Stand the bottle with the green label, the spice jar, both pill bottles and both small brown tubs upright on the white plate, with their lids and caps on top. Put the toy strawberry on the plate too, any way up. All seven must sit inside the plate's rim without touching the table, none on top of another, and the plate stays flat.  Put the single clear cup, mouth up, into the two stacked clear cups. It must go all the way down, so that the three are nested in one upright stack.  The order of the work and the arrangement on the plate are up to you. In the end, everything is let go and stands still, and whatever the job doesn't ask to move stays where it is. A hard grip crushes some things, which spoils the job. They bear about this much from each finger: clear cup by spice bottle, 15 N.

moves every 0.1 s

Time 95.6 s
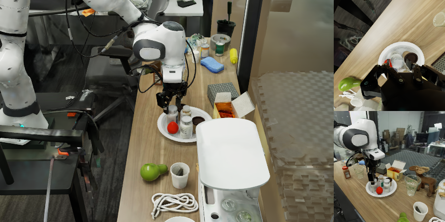C538 R506728539499600500572500570056e409595538

R500485504
R499468510
R494457535
R488451558
R481458577
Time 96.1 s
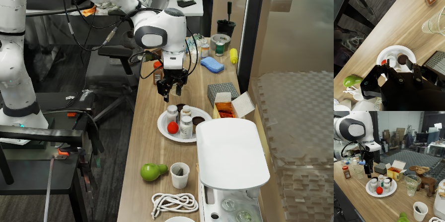C538 R506718549499600499572501569056e404592539

R477467587
R475478589501500499514
R475487588501500499514
R477495586501500500513
R478500585
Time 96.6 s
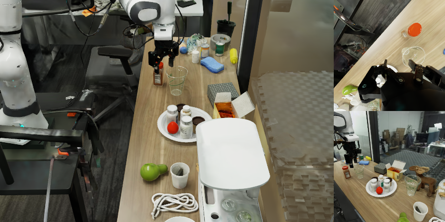C538 R497710585500600500572500570070e398590546

R482508578
R487516572
R493523555
R498527542
R503522525
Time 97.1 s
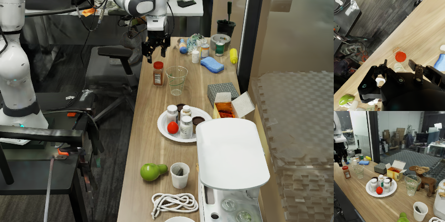C538 R489715608499600499572502570070e399592553

R507514513
R508508507
R507503505
R506502504
R505503504
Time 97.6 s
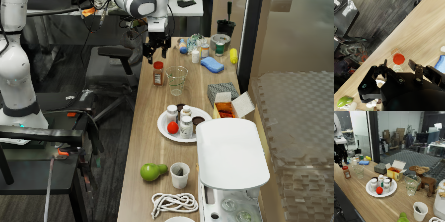C538 R490716609499600499572501570070e401594555

R504503503
R502503503
R501503502
R500501502
hold
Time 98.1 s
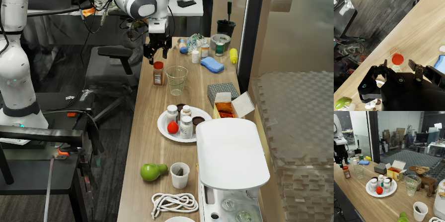C538 R491717610500600500572500569070e402595555

hold
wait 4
R500507500
R502513501
R502518501
R502520501
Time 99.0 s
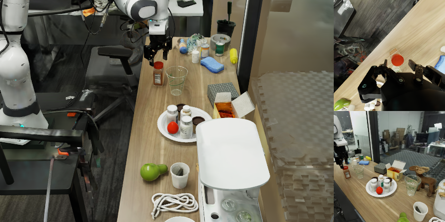C538 R491720610500600500572500570070e403595555

R500517501
R499512500
R499506500
R499502500
hold
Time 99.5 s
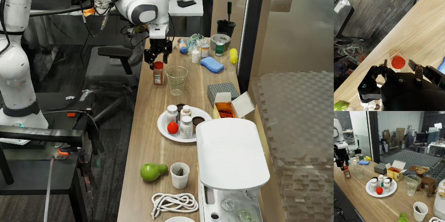C538 R491724610499600500572500570070e405597557

hold
hold
hold
R498501500
R498501500
R498501499
R498501499
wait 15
R500499500500500500460
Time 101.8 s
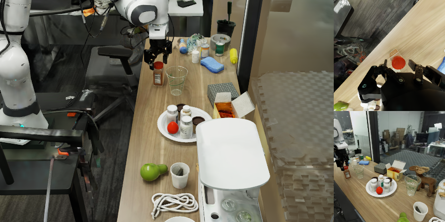C538 R491724610500600500572500570069e405597557

R499499500500500500460
R499499500500500500462
R499500499500500500471
R499500500500500500479
R500500500500500500486
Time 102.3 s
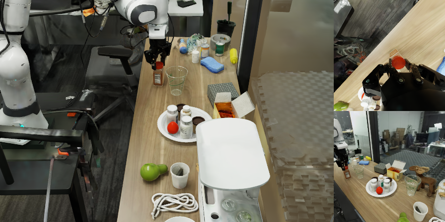C538 R491724610500600501572500570044e404596556

R500500500500500500486
R500500500500500500486
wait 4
R500480500
R500460500
R500432500
R499411499
R503400493499498500490
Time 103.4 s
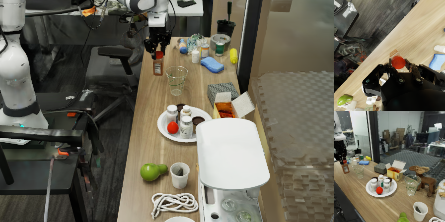C538 R491707611500600501572499570044e399592552

R507398487499496500490
R522426462498488501490
R537455439498480501490
R549489422498474501490
R554512416498471502490
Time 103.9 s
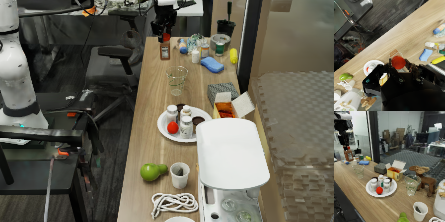C538 R500683593502600502555498583044e393588544

R554526419498470502490
R555533426498469501490
R558538431498470500490
R559541432499471500490
R557541437499475500490
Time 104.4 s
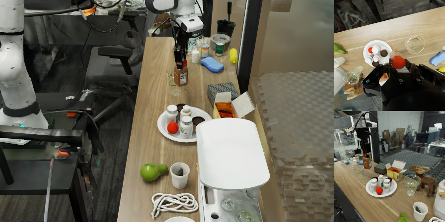C538 R516695562500600501520499598044e403592540

R555540441499478500490
R548534454499484500490
R541529465499489500490
R531518482499494500490
R524510493499497499490
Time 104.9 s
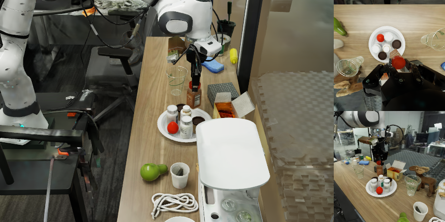C538 R527706545499600501503499600044e415599538

R518503500
R515501502
R513500502
R512502502
R510503502
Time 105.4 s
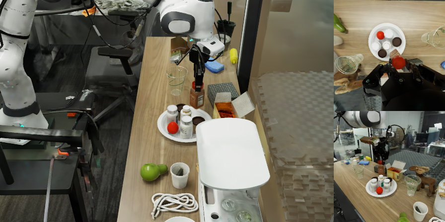C538 R530706546500600501502499600044e416600538

R507503501
R504503500
hold
R499499498
R497498498
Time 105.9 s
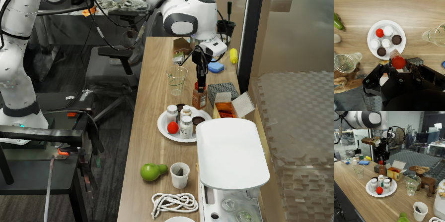C538 R532707546501600501501499600044e418602538

R497497498
R496498498
R496498499
R497498500
R497498500
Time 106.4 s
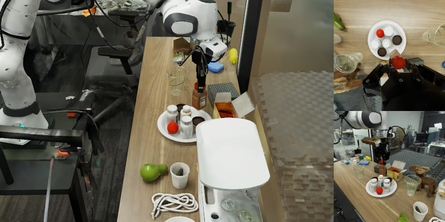C538 R532707546500600500502500600044e418602538

R497498500
R498498500
R498498499
R498498499
R498499499
hold
R498501500
R498501500
R498501500
R499510500
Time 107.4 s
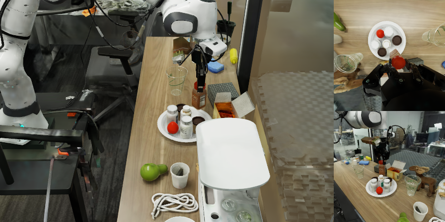C538 R531707546500600500502500600044e418602538

R500518500
R501525499
R503530499
R504532498
R505532497
